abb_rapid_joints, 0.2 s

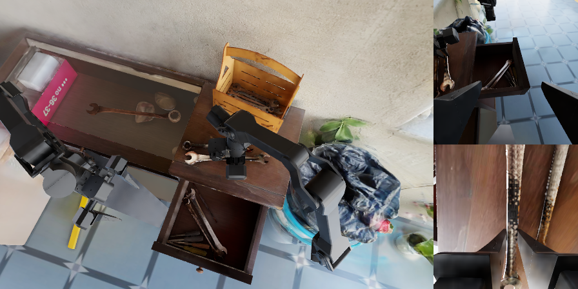R joints -38 122 90 -60 0 -48, 198 -54 23, -2 -3 -100, 95 29 -3, 12. L joints -20 35 37 -45 -16 -14, -57 174 178, -8 -76 -65, -99 11 -1, 86. Camera -97 -82 881, 35 11 -93, 31 -95 0
T_ROB_R: MoveAbsJ [-37.6,122.1,90.2,-60.4,-0.4,-47.8], vmax, fine, tool0;
T_ROB_R: g_MoveTo 12.1;
T_ROB_L: MoveAbsJ [-20.0,34.9,36.8,-44.5,-16.0,-13.6], vmax, fine, tool0;
T_ROB_L: g_MoveTo 86.0;

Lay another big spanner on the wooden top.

T_ROB_R: MoveAbsJ [-37.9,122.8,89.6,-58.6,-0.1,-48.3], vmax, fine, tool0;
T_ROB_R: g_MoveTo 0.0;
